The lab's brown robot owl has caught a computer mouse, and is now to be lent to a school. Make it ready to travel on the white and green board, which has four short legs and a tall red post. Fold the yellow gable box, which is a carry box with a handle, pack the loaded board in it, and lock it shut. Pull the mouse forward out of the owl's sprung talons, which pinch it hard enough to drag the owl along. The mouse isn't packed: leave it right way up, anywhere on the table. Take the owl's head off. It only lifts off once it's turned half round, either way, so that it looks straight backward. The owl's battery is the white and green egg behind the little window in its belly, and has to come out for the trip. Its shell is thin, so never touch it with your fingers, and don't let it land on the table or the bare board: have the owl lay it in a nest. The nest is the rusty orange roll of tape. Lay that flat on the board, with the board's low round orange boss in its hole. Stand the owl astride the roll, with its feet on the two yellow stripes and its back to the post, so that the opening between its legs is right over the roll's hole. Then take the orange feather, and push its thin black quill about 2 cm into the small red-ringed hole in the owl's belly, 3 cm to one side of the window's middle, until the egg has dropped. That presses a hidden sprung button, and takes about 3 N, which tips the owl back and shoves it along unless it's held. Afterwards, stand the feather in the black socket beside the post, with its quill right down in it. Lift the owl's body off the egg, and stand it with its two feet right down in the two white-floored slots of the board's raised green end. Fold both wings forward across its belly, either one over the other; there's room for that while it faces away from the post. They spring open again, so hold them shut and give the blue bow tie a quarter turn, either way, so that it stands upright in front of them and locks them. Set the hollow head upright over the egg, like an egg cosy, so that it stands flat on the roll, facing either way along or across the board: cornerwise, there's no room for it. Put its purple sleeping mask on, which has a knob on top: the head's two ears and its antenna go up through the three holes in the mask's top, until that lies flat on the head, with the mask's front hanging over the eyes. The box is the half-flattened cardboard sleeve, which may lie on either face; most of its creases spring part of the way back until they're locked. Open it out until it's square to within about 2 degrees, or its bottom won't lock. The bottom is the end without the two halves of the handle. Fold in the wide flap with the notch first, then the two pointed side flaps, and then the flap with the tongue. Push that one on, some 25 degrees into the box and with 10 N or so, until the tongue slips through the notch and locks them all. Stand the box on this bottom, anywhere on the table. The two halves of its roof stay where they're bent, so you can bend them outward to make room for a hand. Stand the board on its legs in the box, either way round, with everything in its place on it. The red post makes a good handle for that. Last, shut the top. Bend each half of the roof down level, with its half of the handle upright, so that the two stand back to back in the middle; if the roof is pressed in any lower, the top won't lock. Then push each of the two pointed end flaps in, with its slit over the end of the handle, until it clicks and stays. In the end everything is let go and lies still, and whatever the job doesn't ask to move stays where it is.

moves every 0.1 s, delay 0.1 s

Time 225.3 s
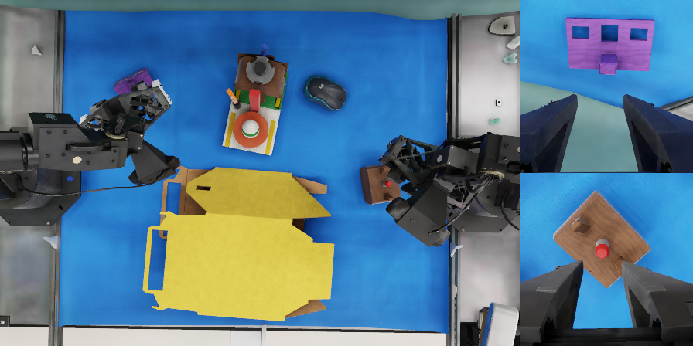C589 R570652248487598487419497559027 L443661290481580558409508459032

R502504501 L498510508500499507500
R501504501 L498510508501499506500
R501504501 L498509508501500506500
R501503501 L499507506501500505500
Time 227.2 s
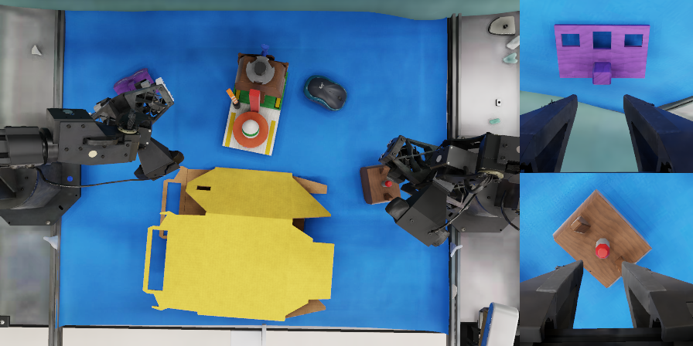C589 R571652248487598487420497559027 L442664292476579556410504457032

R500518502 L493518513
R500517501501501499500 L491518511499501503500
R500517500 L491517510499501503500
R500514499 L493514508499501504500
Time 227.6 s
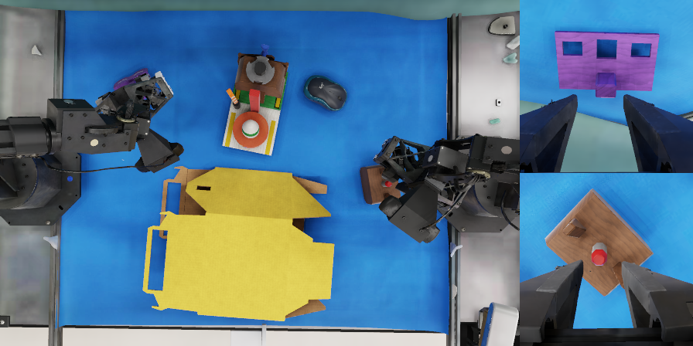C589 R570658249487598488420497560027 L441669295478581555411505456032

R501512499 L493513508500501504500
R501511498 L493513507500501504500
R501512498 L492514507500501504500
R501509498 L492512507500501505500
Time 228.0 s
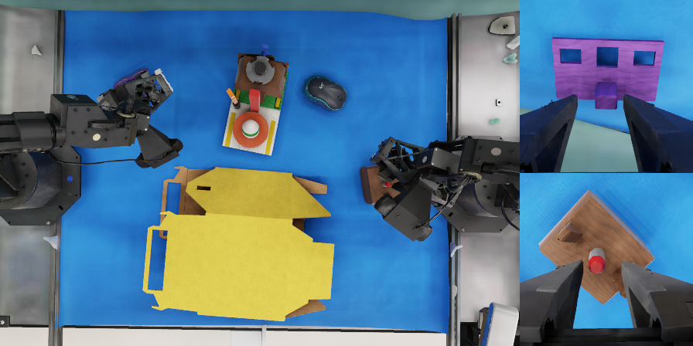C589 R570661249487599489420497560027 L440671297478581554411505455032

R501509498 L494509505500501505500
R501510498 L495507503500501505500
R501512498 L496505502500501504500
R501510499 L496505502501502504500
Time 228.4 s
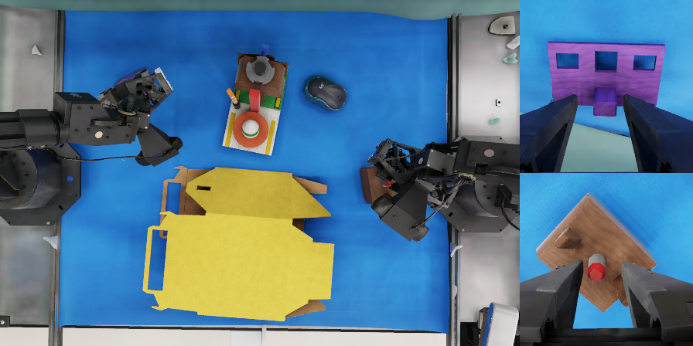C589 R569663248487599489420497560027 L440673298477581554411505455032

R502507499 L496505502500502503500
R502504499 L495505502500501504500
R502504499 L496505502500501504500
R502504499 L497504502500502504500
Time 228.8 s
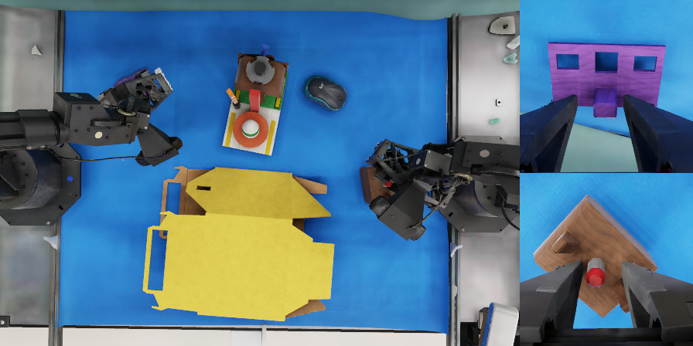C589 R569664248487598489421497561027 L440673298478581554411505455032

R502503499 L496504502500501504500
R502503499 L496505502500501504500
R502503499 L496504502500501504500
R502503499 L496505502500502504500
R502503499 L497504502500501504500
R502504499 L496504502500501504500
R502503500 L496505502500501504500
R502503499 L496505502500502504500
R502503499 L496505502500502504500
R504505499500498498500 L494506504500502506500
R505506498501497498500 L492509505501502507500
R506506498501497497500 L492509504500502508500
R505505499501498498500 L493507504500502506500
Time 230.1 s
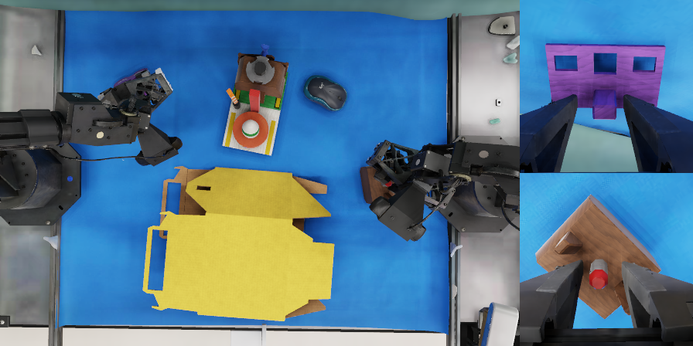C589 R570665248488599489420497560027 L439674298477580555410504456032

R504504499 L494506503500502505500
R501502500 L497503502500501503500
R499501501500500500500 L498501500500500502500
R498500501 L498501500500500501500
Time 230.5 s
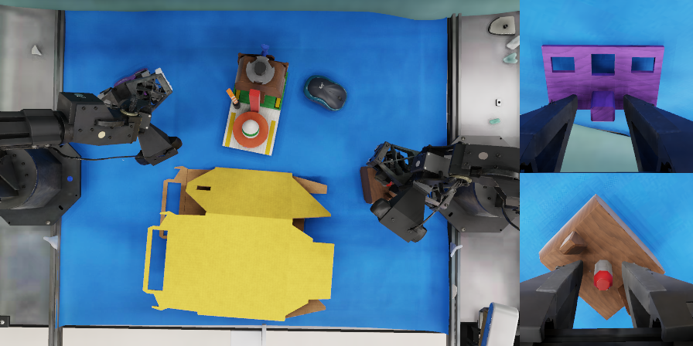C589 R570665248488599489419497559027 L439674298476580555410503456032

R498500501
L499502501
L498502501500502503500
R499500501 L498502501500502503500
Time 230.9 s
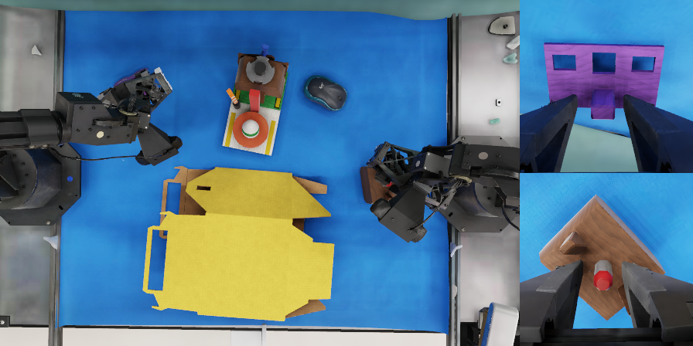C589 R570665247488599488419497559027 L439673298476581554411504455032

R499501501 L498502501500502503500
L498502501500502503500
L497503501500502503500
L498503501500502503500
L497503501500502503500
L498503501500502503500
L497503501500502503500
L497503501500502504500
L497503501500502504500
L498503502500502503500
L497503502500502504500
R500499501500501500474 L495506503500503506500
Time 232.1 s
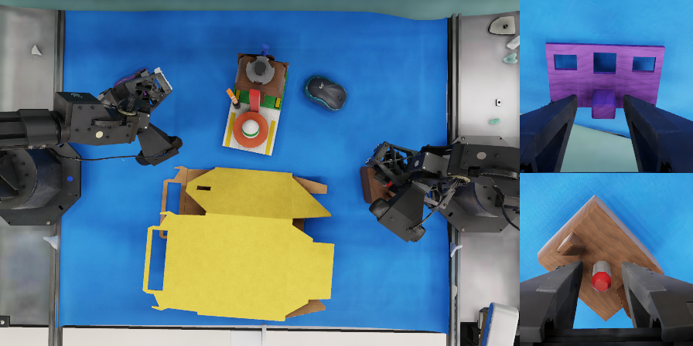C589 R570665248488599489419497559027 L439673298477581554411505455032

R500499501500500500474 L493508504500504508500
R500485500500501500486 L493508503500504508500
R498470501500502500490 L494507503500503507500
R489468504500509498490 L497503501500501503500
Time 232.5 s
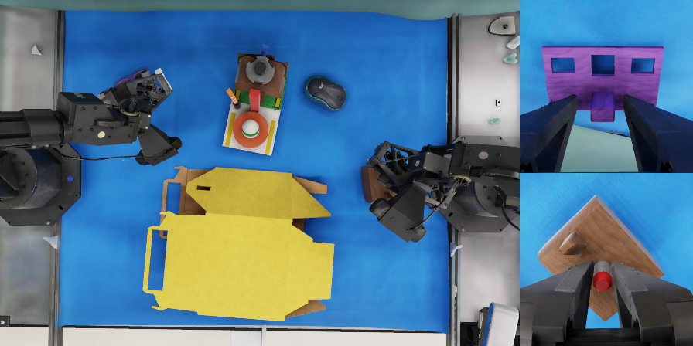C589 R570663248489599489420498559012 L439674298476580555410503456032

R480474507500515496490 L500500500500500500500
R473482509500519495490
R471486510500520494490
R473489509501519495490 L497502501500501503500
